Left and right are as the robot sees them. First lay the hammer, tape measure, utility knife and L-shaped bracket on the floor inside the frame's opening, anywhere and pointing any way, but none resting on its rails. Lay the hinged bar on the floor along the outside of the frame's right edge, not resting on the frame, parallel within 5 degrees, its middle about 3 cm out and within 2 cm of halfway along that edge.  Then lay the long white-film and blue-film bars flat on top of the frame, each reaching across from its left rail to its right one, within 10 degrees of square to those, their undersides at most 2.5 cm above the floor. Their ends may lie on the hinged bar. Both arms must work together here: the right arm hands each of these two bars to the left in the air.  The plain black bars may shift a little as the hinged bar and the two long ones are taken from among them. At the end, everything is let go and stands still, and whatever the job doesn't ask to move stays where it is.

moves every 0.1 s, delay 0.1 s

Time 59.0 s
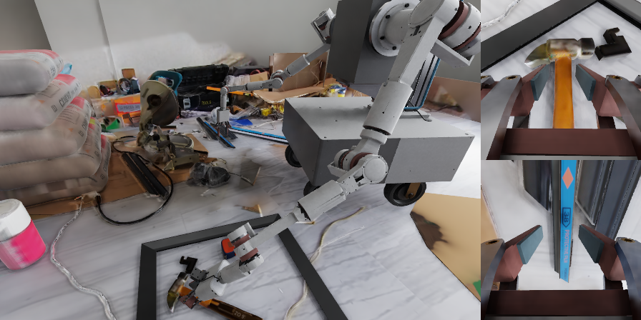C528 R465668649494600504586503551056e555569633 L459674361440577524537500593043e577568373

L500488500
L500476500
L500472501500501500524
L502474500500501500524
L501485499499500500515
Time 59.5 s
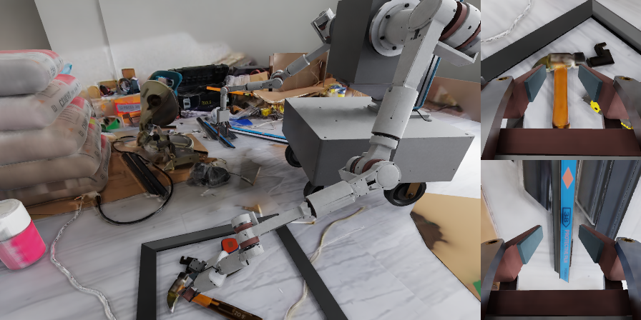C528 R465668649494600504586503551056e555569633 L459663362440576525537499593064e583570371

L501497499
hold
hold
hold
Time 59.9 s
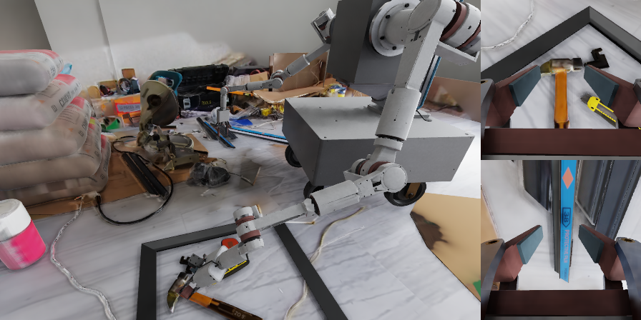C528 R465668649494600504586503551056e557570633 L459662362440576524537500593066e585571370

hold
R504501494501501501500e508506499
R513502481e520515499
R522502469500501500500e527519499
R520503473e522515499
R509502488e509506499
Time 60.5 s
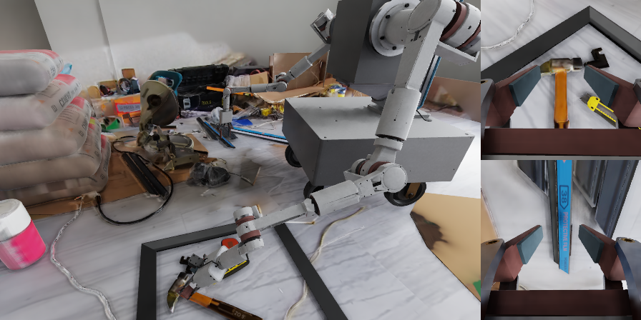C528 R472668639494600504587503549056e563574633 L459662362440576524537500593066e585571370

R503501498
hold
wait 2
R500506497
R500511495
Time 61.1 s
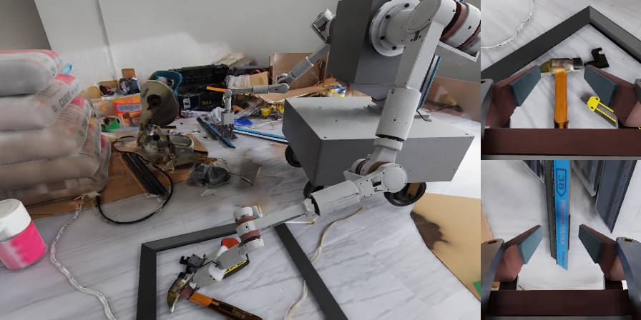C528 R473669639494600505587503549056e565576632 L459662362440576524537500593066e585571370

R501512493
R501507495
R500508498
R500513500
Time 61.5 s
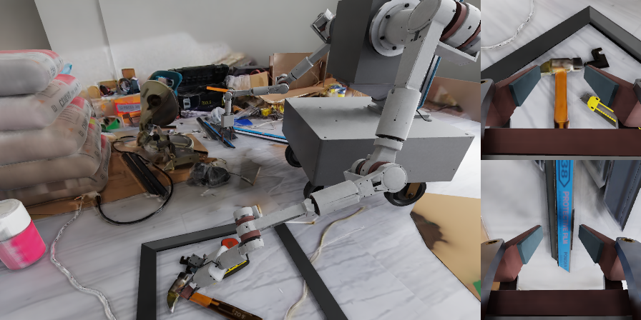C528 R473673637494600504587503549056e565576631 L459662362440576524537500593066e585571370

R501514500
R500508499
R500502499500500499460
R500500500500500500460
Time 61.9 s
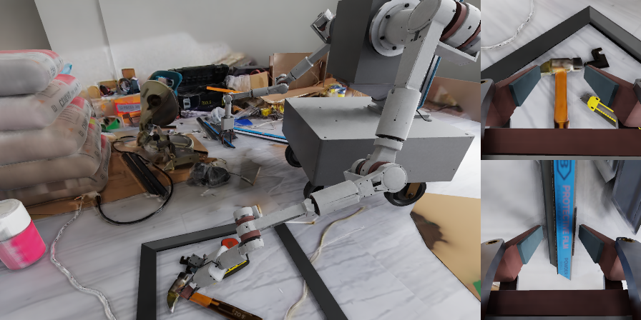C528 R473677636494600504587503549046e564576630 L459662362440576524537500593066e585571370

R500500500500500500460
R501501500500500500460
R500500500500500500460
R500500501500500500460
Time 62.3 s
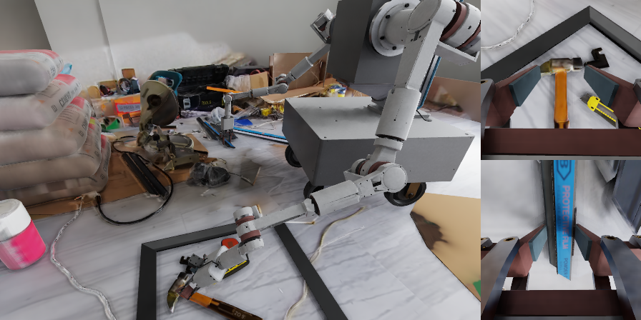C528 R473677636494600504587503549042e564576630 L459662362440576524537500593066e585571370

R499497500
R501494500
R500493500
R500493500
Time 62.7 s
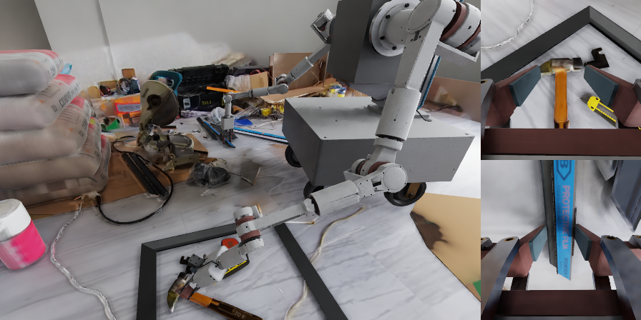C528 R474676635495600504587503549042e564576630 L459662362440576524537500593066e585571370

R500492500
R499492501
R499487501
R500482501
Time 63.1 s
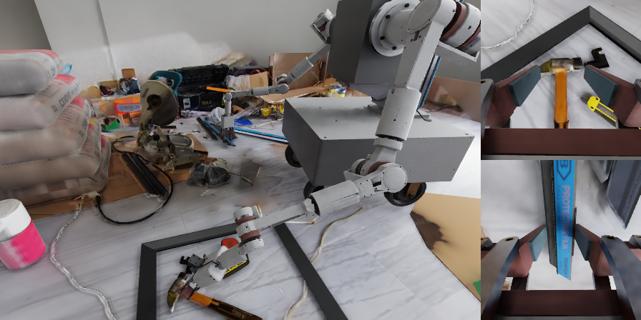C528 R474671635495600504587503550042e565576631 L459662362440577524537500593066e585571370

R499469501
R499457501
R499452501
R499451501
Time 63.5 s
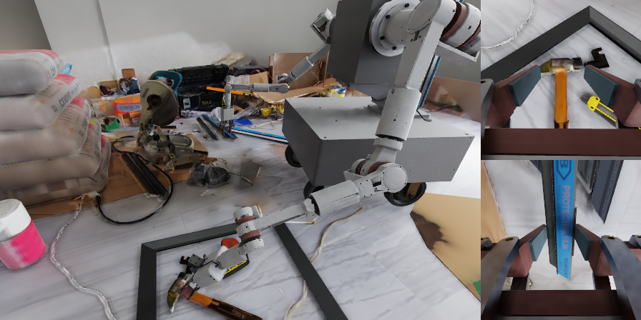C528 R474652635495600504587502549042e565575634 L459662362440577524537500593066e585571370

R498460501
R498470501
R499485501
R499496501
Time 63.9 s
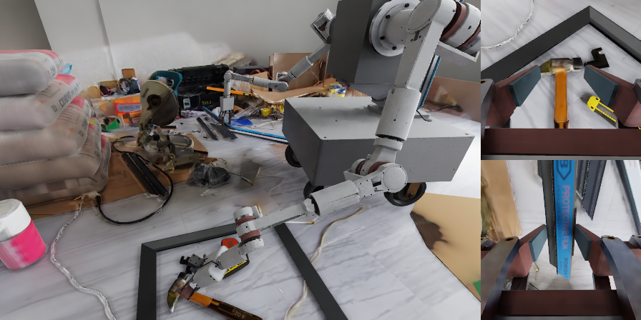C528 R474642636494600504587503549042e565574636 L459662362440577524537500593066e585571370

hold
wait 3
L498498510501502500500e497499501
L493492538501508499500e492499505
L491485573501516497500e485498510
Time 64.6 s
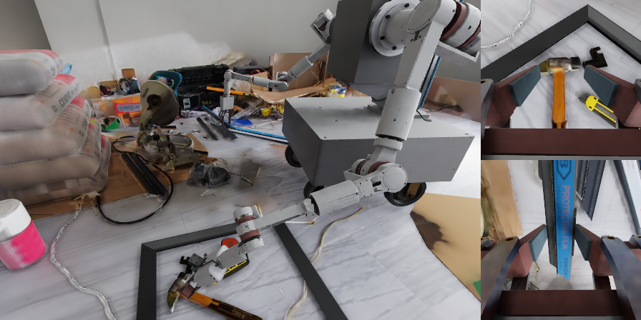C528 R474642636494600504587503549042e565574636 L459662368443578527542499591066e583571371

L492475604501523496500e478496514
L501467624500528494500e474495518
L514460635498532494500e470493521
L529456634495535494500e468491524
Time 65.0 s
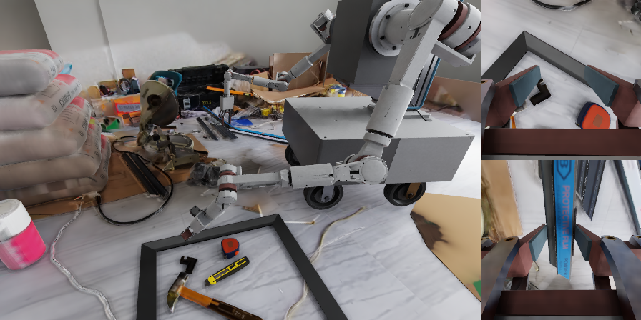C528 R474642636494600504587503549042e565574636 L462646426470583547579493561066e572568379

L543455624491536495500e467488526
L552455608488534497500e468487526
L557457589486532499500e470486526
L557460568486529501500e473485525
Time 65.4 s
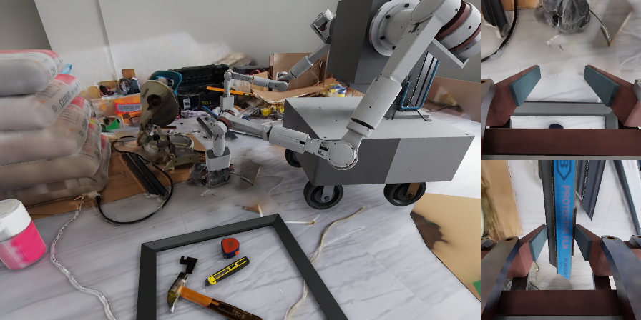C528 R474642636494600504587503549042e565574636 L482630465495591540597495523066e561563388

L552465550486525502500e477486523
L543473533487520503500e481487521
L531480520491515503500e487490515
L517488511495508502500e492494509
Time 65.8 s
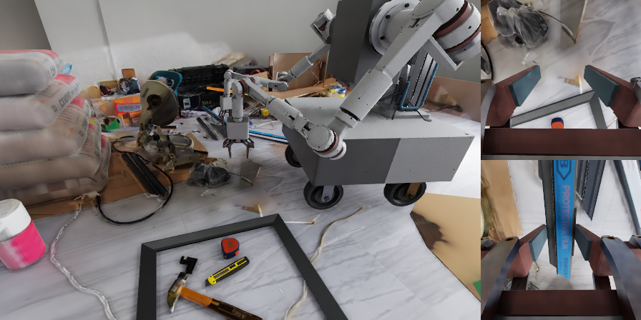C528 R474642636494600504587503549042e565574636 L501618482502597523600500491066e553559396

L506495505498503501500e497498504
hold
hold
hold
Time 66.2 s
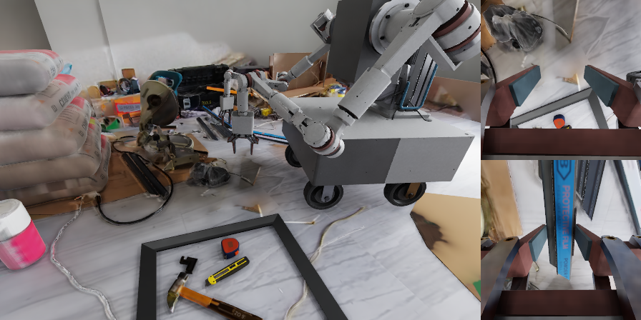C528 R474641636494600504587503550042e566574638 L502616482502598521599500490066e552558397

hold
R502500501500498500490e502500502
R509498505500492501490e511502510
R519496510501485501490e523504519
R530495513502479501490e533505527
R539493512502472502490e543503534
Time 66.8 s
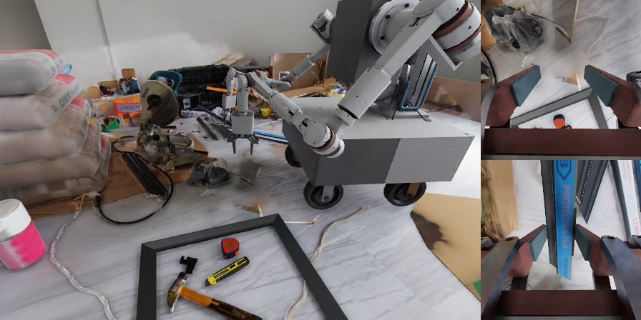C528 R480639639491600503574505567042e574575644 L502616482502598521599500490066e552558397

R548492508502467501490e549500538
R557491503503464499490e551495538
R562490498504462499490e551489538
R564491491503462498490e549485536
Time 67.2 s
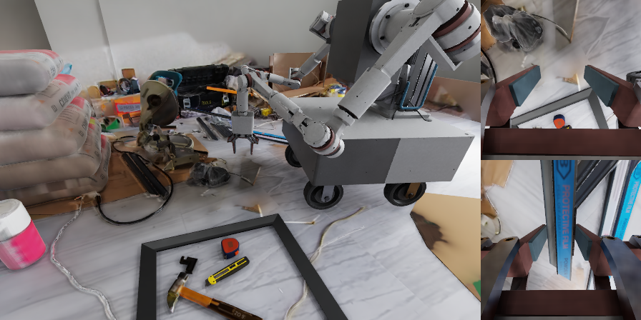C528 R502634639488599501527502596042e593573659 L502616482502598521599500490066e552558397

R565492488502465496490e542483531
R558493488502470495490e534483525
R546495490501477496490e524485519
R528497494500486498490e515491511
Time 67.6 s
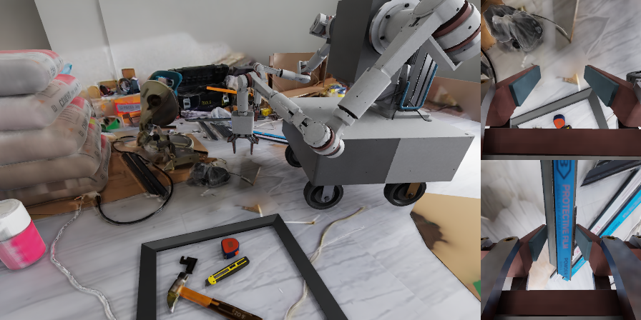C528 R527631634494600499481500598042e608567670 L502616482502598521599500490066e552558397

R511500499501495499490e506497504
hold
hold
hold
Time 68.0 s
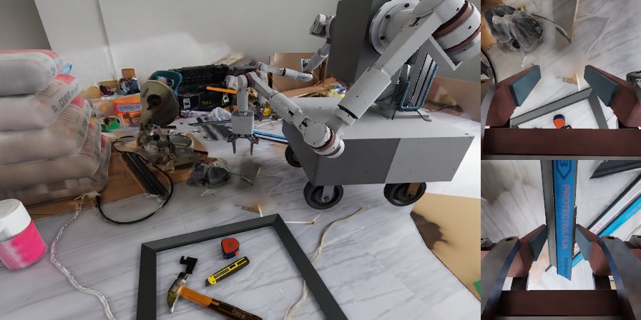C528 R530631633495600499476500597042e609567671 L502616482502598521599500490066e552558397

hold
R498503491499498500490e496504496
R491511467496492498490e484514484
R483519436493484497490e466525468
R476520406491476498490e451530453
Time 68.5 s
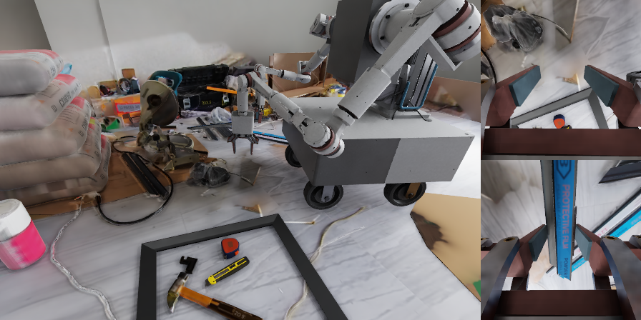C528 R526635620498600494465505594042e601571663 L502616482502598521599500490066e552558397

R472514382491469498490e437528439
R471504370493463500490e425520429
R472493369496459503490e422507424
R476484379500459505490e424494423
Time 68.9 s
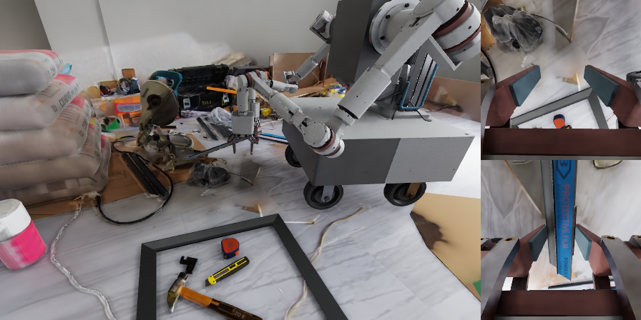C528 R514638568505599485422513561042e575578637 L502616482502598521599501490066e552558397

R478477397504461507490e431482428
R485477416506466507490e444477436
R489480440506474507490e460478451
R493487466504485505490e478486471
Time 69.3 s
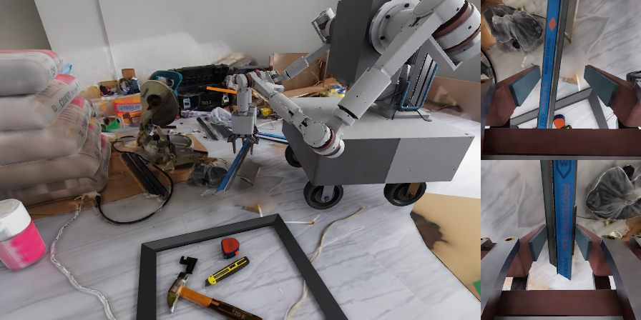C528 R508629531501600493401502515042e552573612 L502616482502598521599501490066e552558397

R498495487501495502490e493495489
R499499498
hold
hold
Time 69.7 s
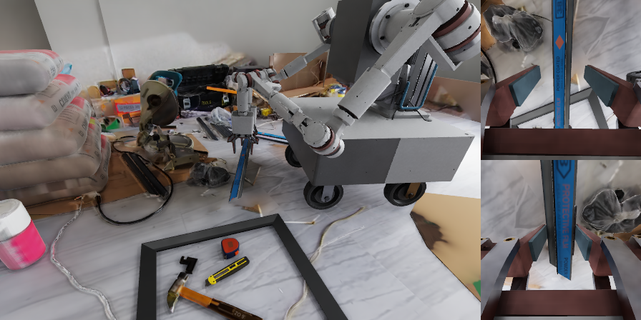C528 R507628529499600495401500511042e548570607 L502616482502598521599501490066e552558397

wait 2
R499490497499499500490
R498481494497499500490
R498479496
R499480499
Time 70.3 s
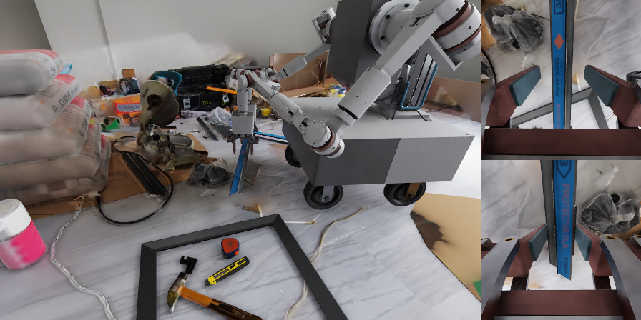C528 R507622527499600492401500510042e546568607 L502616482502598521599501490066e552558397

R499481499
R500482499
R500490500
R500497500e503503498
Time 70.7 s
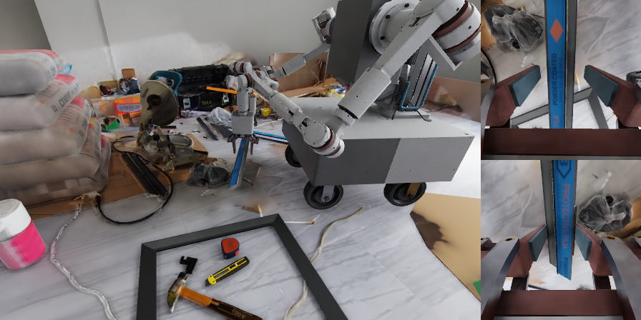C528 R506615528499600492401500510042e545567606 L502616482502598521599501490066e552558397

Re504504498
hold
hold
hold
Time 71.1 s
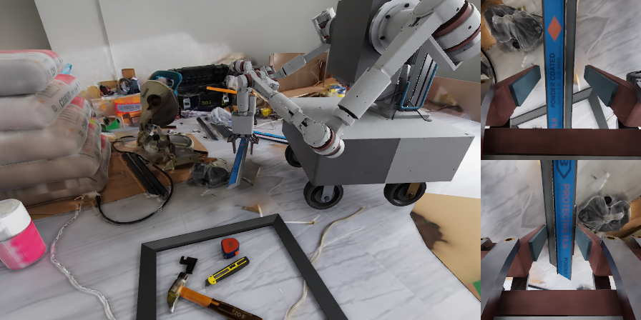C528 R506615528499600492401500511042e545567605 L502616482502598521599501490066e552558397

hold
hold
L500500500500500500460
L500500500500500500460
L500500500500500500460
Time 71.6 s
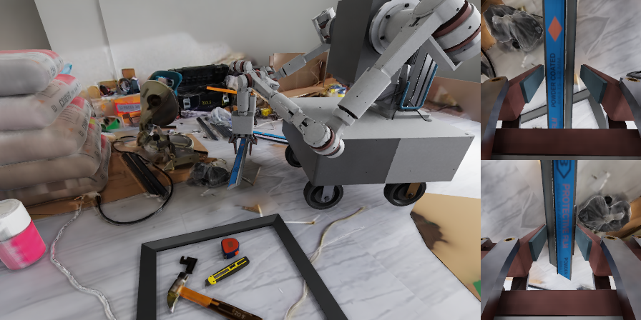C528 R506615528499600492400500510042e545567605 L502616482501598521599501490040e552558397

L500501500500500500462
L500500500500500500461
L500500500500500500461
hold
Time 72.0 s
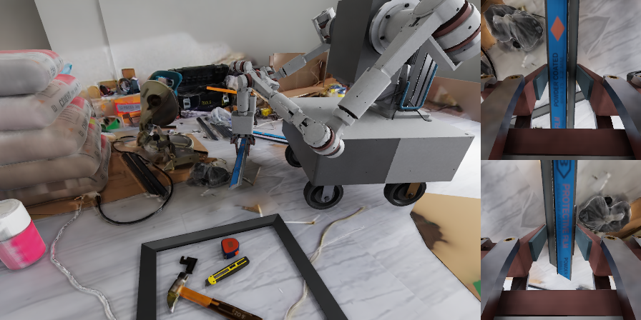C528 R506615528499600492400500510042e545567605 L502616482501598521599501490040e552558397

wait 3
R500500500499500500516
R500500500499500500516
R499500500500500500514
hold
hold
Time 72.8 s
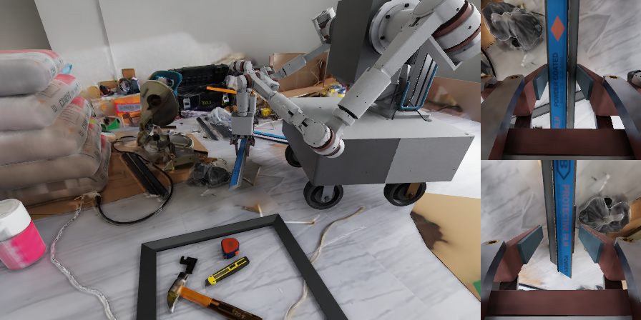C528 R506615527499600492401500511055e545567605 L502617481502598520599500490040e552558397

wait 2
R500491500
R500482500
R499470499
R499462499
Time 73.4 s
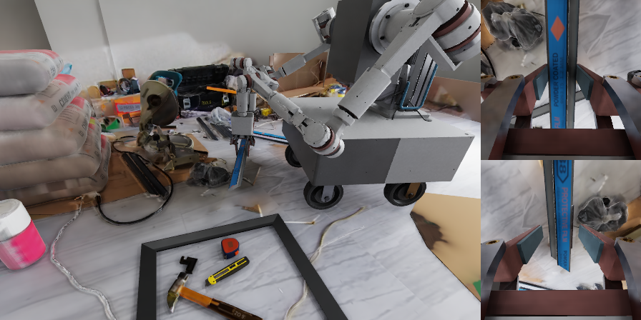C528 R506608528499600492401500511055e543565604 L502617481502598520599500490040e552558397

R499468498
R499476499e497496488
R499487500e501501490
R500497498
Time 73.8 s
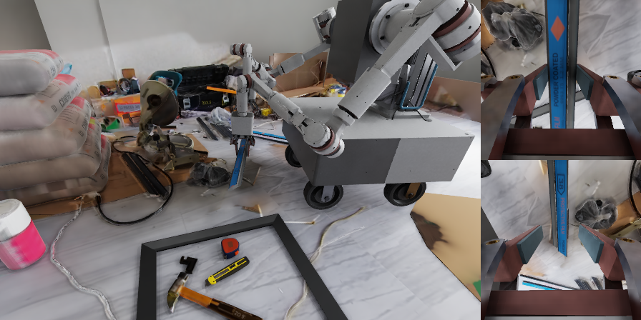C528 R506596527499600491401500511055e540562601 L502617481502598520599500490040e552558397

hold
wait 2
L499501499500499500490e500500500
L495503498500495500490e501501501
L490506497500490499490e501502502
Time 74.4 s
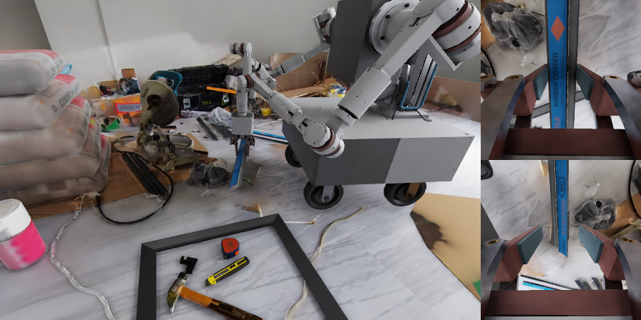C528 R506596527499600491401500511055e540562600 L501617481501598520600501493040e552558398

L486510495500485499490e502503503
L481513493499481499490e503505503
L479516491499479499490e504505505
L477519489499476499490e505506504
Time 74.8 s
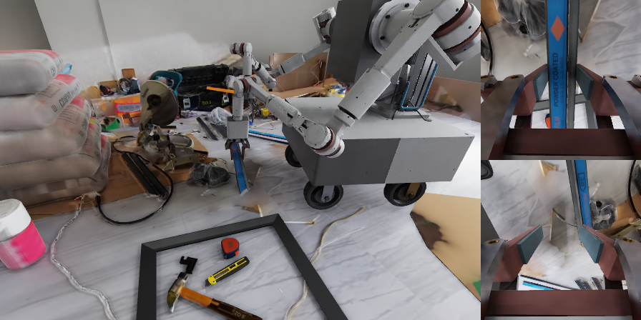C528 R506596527499600491401500511055e540562600 L492623478496598519597499526040e553560399

L476522486499473499490e506507504
L476524483500471499490e507508504
L477526480500469499490e507508504
L478528477499468499490e507508505
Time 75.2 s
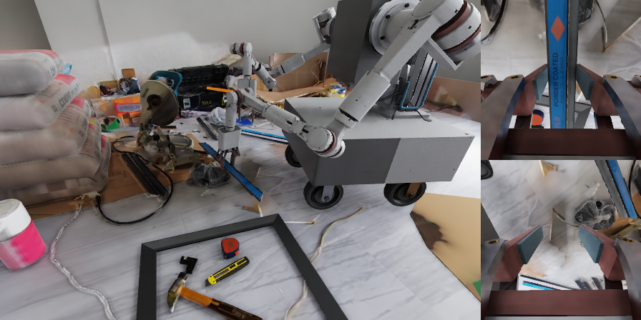C528 R506596527499600491401500511055e540562600 L482632471489598516578498562040e555563401

L480529476499469499490e507508506
L483530474499469499490e507508506
L485530473500469499490e507508506
L488530473500470500490e508508505
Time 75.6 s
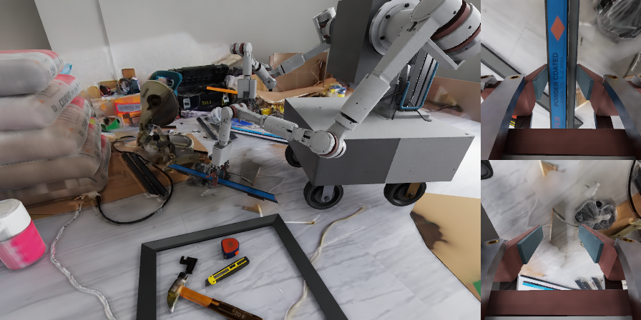C528 R506596527499600491401500511055e540562600 L473645460484598509539498592040e558566403

L492530473499472500490e507508505
L495529473499474500490e507507506
L497527475499476500490e507506505
L499525478500478500490e506505505
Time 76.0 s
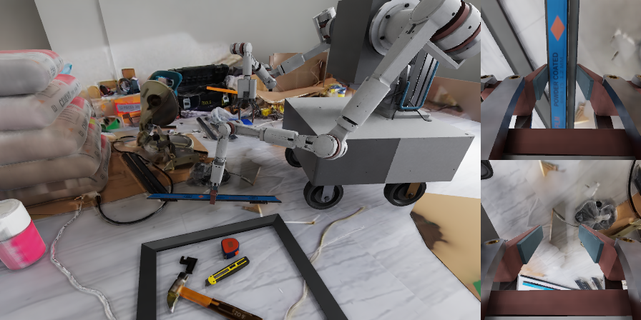C528 R506596527499600491401500511055e540562600 L470658448482598500498500600040e561569406

L500523480500481500490e506505504
L501519482499484500490e505504504
L502515486499488501490e504504502
L502511490500492501490e504503501
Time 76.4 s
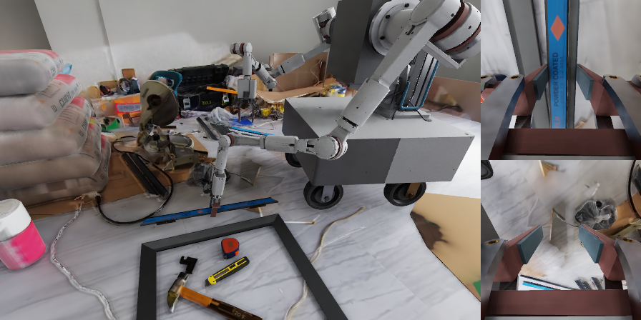C528 R506596527499600491401500511055e540562600 L470666441481598495473500596040e563571407

L502507494500495500490e502501501
L501503498e500500501
hold
hold
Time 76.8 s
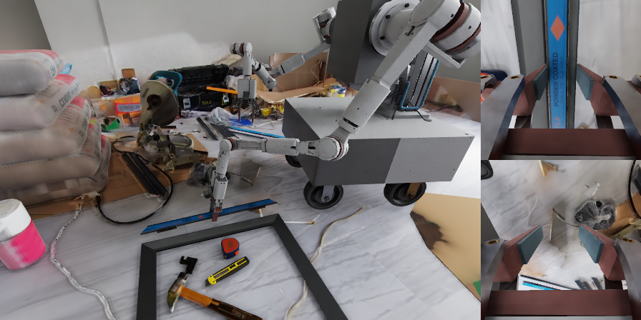C528 R506596527499600491401500511055e540562600 L471668439482598494469500595040e564571407

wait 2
Re500500500 Le497497497
L500505502
Re500500500 L500505501e495496498
L500507503
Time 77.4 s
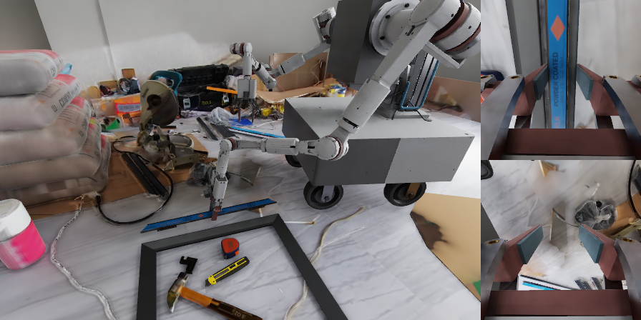C528 R506596527499600491401500511055e540562600 L471669441482598495469499595040e563571407

L499510502
Re500500500 L499506502e495496501
L500507501
L499511500499501500490
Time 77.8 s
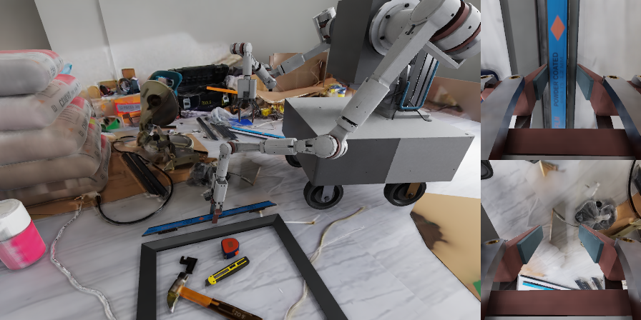C528 R506596527499600491401500511055e540562600 L470672441481598495469499595040e561570408

Re500500500 L501508501e496496501
L501507501
L499504499500500500514
L500501500500500500508
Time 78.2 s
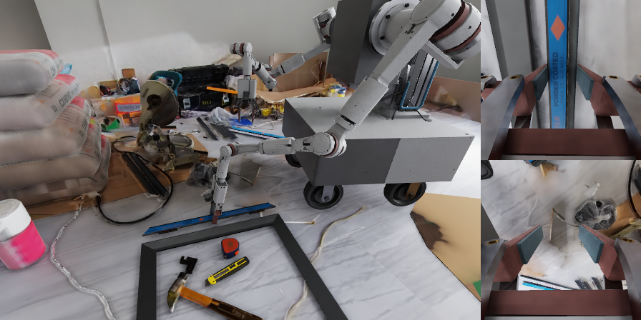C528 R506596527499600491401500511055e540562600 L471676441482598494470500595040e560569409

L500500500500500500506
hold
hold
hold
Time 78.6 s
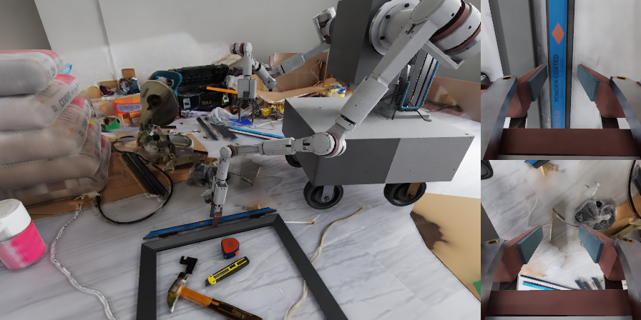C528 R506596527499600491401500511055e540562600 L471675441482598494470500595047e560569407

L500488500
L500476500
L499472501501500500519
L500472500500500500519
L499485499500500501513
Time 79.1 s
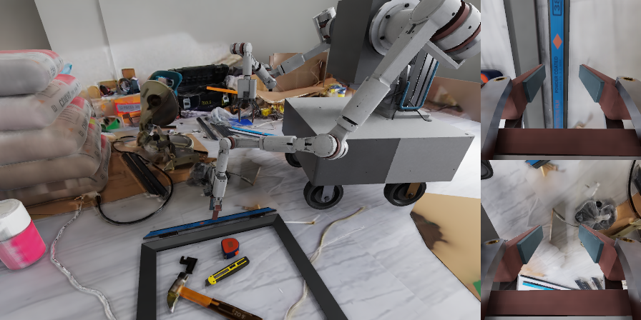C528 R506596527499600491401500511055e540562600 L471665442482598494470500595063e561568405

L499497500
hold
hold
hold
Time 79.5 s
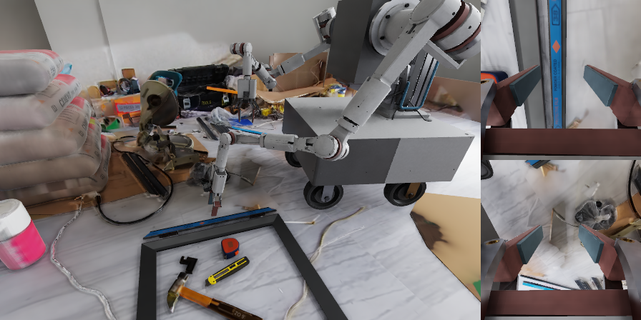C528 R506596527499600491401500511055e541563601 L470663442480598495470499595065e561568403

R499504503500502500500e503503502
R495516511499511499500e511512509
R491533525498522497500e523523518
R490550543498531496500e536532527
R494566561500539496500e549537535
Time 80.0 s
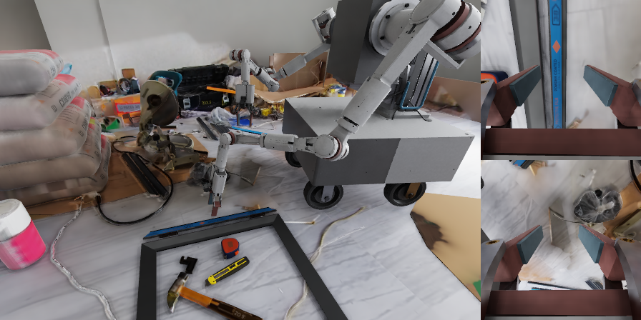C528 R502609537499599489408503540055e551571608 L470663442480598495470499595065e561568403

R501577582503544496500e560537540
R509584605507547497500e569532544
R526587625512549497500e577526546
R541580641515548499500e580517547
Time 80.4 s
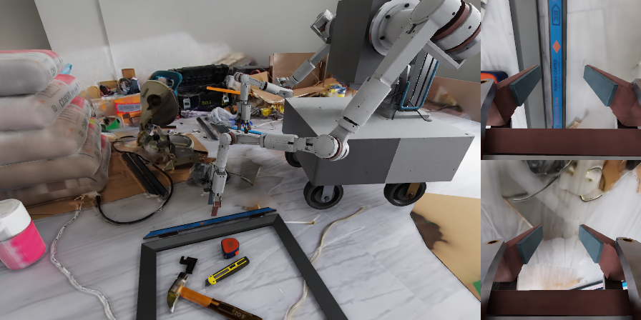C528 R504644580497600501458498591056e577583625 L470663442480598495470499595065e561568403

R555569652519544501500e581507547
R538536587512523500500e546501526
R542525587513520500500e542496524
R554524624519528504500e557491532
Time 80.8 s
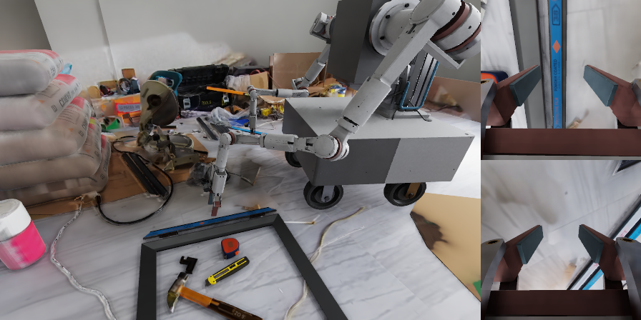C528 R520664629499597524505476597056e604585641 L470663442480598495470499595065e561568403

R566515632522526503500e560485535
R558502610519520503500e548483529
R544497579514513503500e536485521
R527496546509507502500e521490512
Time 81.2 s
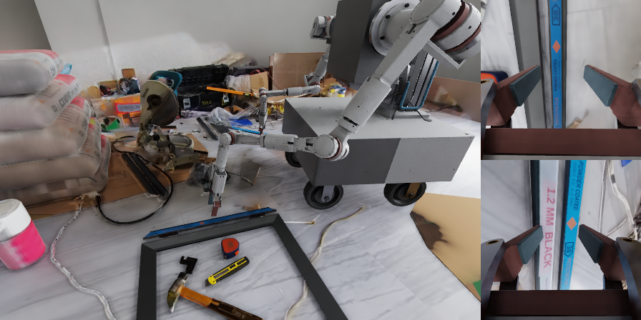C528 R543667678506587550536452580056e621580651 L470663442480598495470499595065e561568403

R511498517503502500500e508496505
R502500502
hold
hold
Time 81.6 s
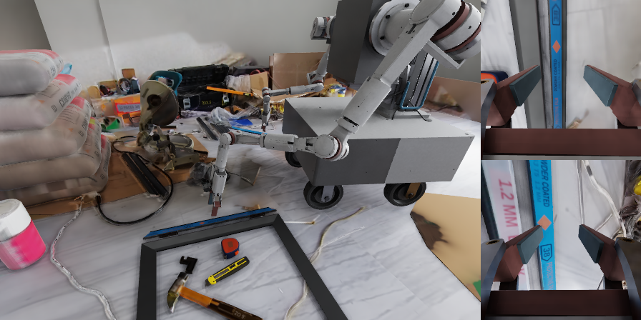C528 R546666682507585552538449577056e626579654 L470663442480598495470499595065e561568403

hold
R499501499499500500500e501501498
R498503494495500501500e504503494
R498505487489500502500e507505489
R498507485486500502500e510507483
R497506486484500504500e511508479
